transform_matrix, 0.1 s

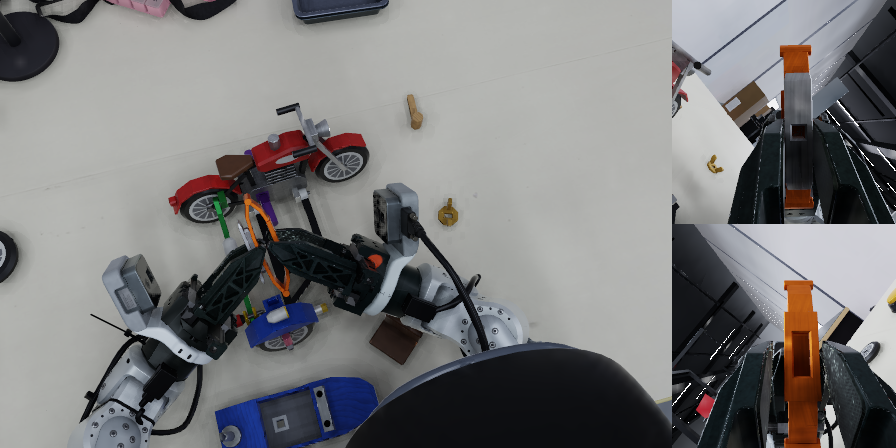R 263 50 141, 49 79 38, 62 -1 -79, 28. L 262 73 138, 47 -80 37, -61 1 79, 14. Camera 76 54 684, 33 -10 -94, -28 -96 0
right matrix: 0.616 0.618 0.489 0.263 -0.618 -0.007 0.786 0.050 0.489 -0.786 0.378 0.141; gripper: 0.028
left matrix: 0.637 -0.614 0.466 0.262 0.594 0.007 -0.804 0.073 0.490 0.789 0.369 0.138; gripper: 0.014

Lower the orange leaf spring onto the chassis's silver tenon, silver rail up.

right matrix: 0.617 0.616 0.491 0.249 -0.616 -0.010 0.787 0.028 0.490 -0.788 0.373 0.129
left matrix: 0.638 -0.612 0.466 0.262 0.595 0.007 -0.804 0.073 0.489 0.791 0.369 0.138; gripper: 0.003
